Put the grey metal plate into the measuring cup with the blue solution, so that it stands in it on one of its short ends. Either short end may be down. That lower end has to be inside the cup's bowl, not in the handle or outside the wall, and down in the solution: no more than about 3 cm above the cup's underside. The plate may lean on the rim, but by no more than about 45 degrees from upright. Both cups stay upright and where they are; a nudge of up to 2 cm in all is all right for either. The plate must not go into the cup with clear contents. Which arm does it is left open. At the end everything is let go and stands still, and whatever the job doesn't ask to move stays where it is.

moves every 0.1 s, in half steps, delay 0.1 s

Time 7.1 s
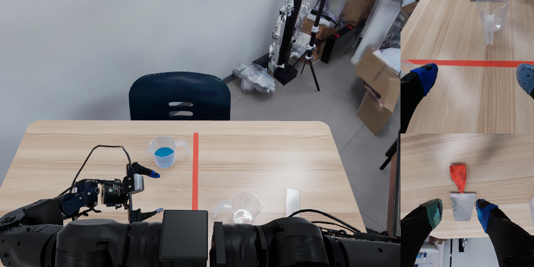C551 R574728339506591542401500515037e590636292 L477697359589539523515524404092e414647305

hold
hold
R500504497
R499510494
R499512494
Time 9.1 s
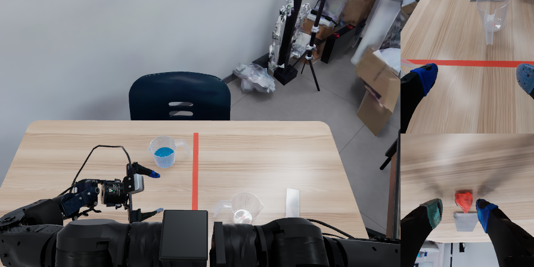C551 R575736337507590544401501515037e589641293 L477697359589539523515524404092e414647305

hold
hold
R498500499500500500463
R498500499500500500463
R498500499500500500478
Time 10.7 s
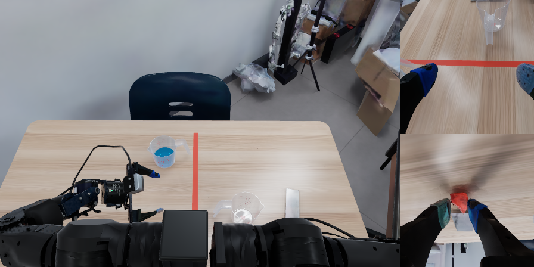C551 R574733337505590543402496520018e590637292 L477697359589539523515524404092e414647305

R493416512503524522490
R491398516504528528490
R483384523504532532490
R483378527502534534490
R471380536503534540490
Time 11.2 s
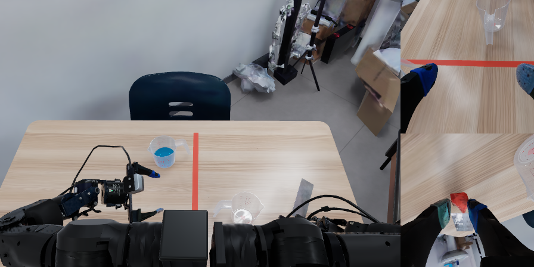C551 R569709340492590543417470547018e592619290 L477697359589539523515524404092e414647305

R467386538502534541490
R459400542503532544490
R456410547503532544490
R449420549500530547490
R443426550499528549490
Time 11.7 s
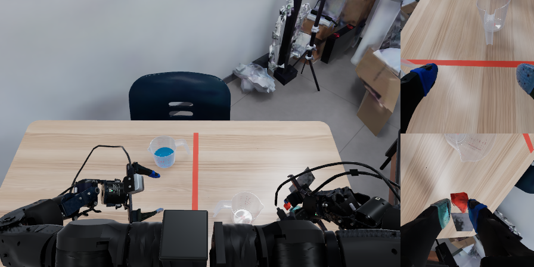C551 R557686349469583546454444569018e591608287 L477697359589539523515524404092e414647305

R438430551498526550490
R432434552498524550490
R427436556498522553490
R426438557498522553490
R420444558497520555490
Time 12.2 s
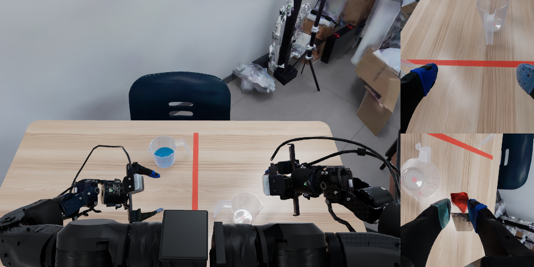C551 R541670361445566552500438579018e592616288 L477697359589539523515524404092e414647305

R416446557496518556490
R412454559496518559490
R411458561496516559490
R405466562495514561490
R403470565495514561490
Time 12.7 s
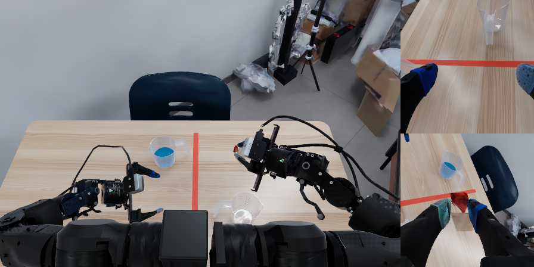C551 R521660375428537559541453578018e588635299 L477697359589539523515524404092e414647305

R402484562495512561490
R402494560493512560490
R405514555494510555490
R409526553494508552490
R425538544494506542490
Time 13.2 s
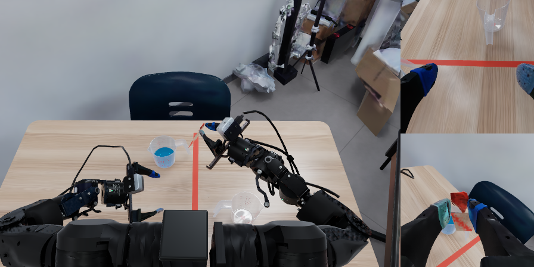C551 R499660390425503566565483574018e573656311 L477697359589539523515524404092e414647305

R437542536495504534490
R457532525495504524490
R468522516497502515490
R482506507500500507490
R493502502
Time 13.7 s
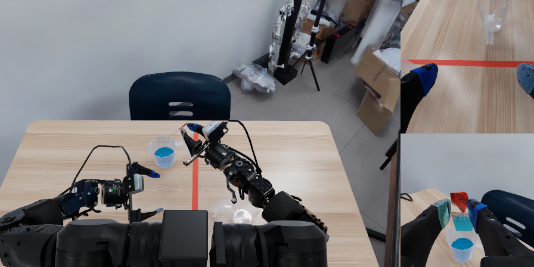C551 R490668396428492569569498572018e560664316 L477697359589539523515524404092e414647305

hold
hold
hold
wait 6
R496508502
R495518504498500499490
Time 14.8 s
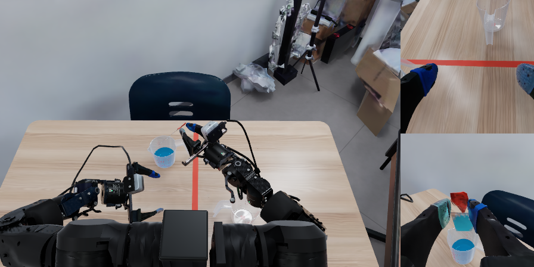C551 R489667396428491569569498572018e558664316 L477697359589539523515524404092e414647305

R488540506495500496490
R484552508494500495490
R482562511492500494490
R481562513492500494490
R483558513494500495490
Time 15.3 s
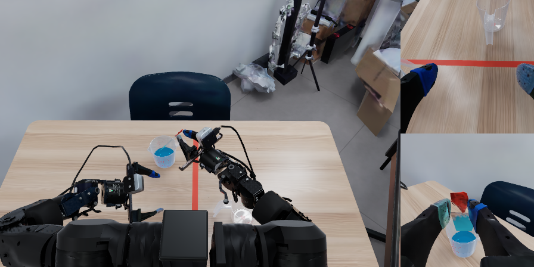C551 R486680399428497569569498572018e552665318 L477697359589539523515524404092e414647305

R486550509494500495490
R489542509495500496490
R490534507497500498490
R494524505
R495514504498500496490
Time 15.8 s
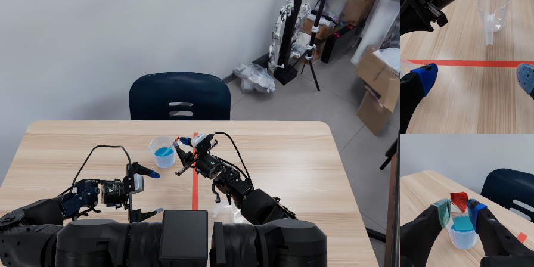C551 R484690401428502569569499572018e546665321 L477697359589539523515524404092e414647305

R498506503
hold
hold
hold
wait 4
R501502498500500500530
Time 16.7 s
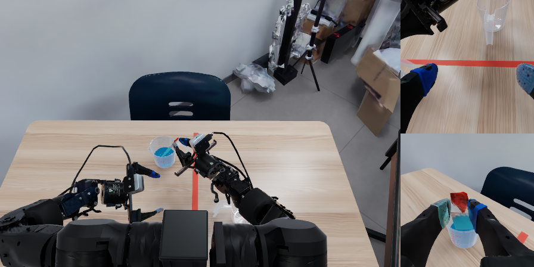C551 R483690401427502569569498573018e545665322 L477697359589539523515524404092e414647305

R501500498500500500530
R501502498500500500523
R503502500500500500505
R506502495
R511500491
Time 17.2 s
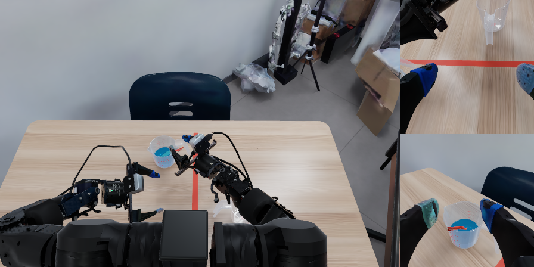C551 R483690401427502568568498573046e546665321 L477697359589539523515524404092e414647305

R521500481
R536504474
R538504471
R538502476
R527500483
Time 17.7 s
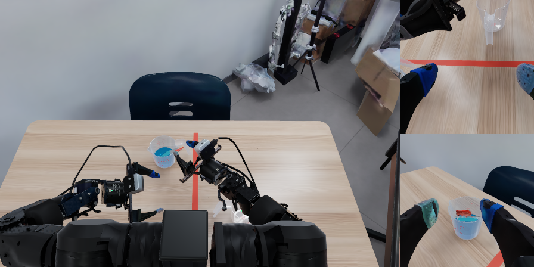C551 R488690394426502567567498574046e552667316 L477697359589539523515524404092e414647305

R521502491
R512500497
R508500499
R506498502
R506500502
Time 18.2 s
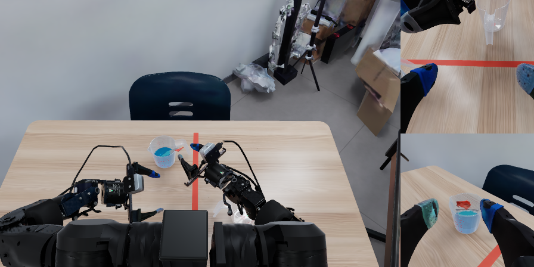C551 R490690393426502567567498574046e555667314 L477697359589539523515524404092e414647305

R506500502
R506500502
hold
hold
hold
hold
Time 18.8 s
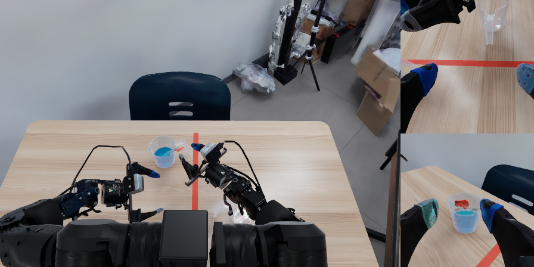C551 R491690393427502568568498573046e555667314 L477697359589539523515524404092e414647305

hold
hold
hold
hold
hold
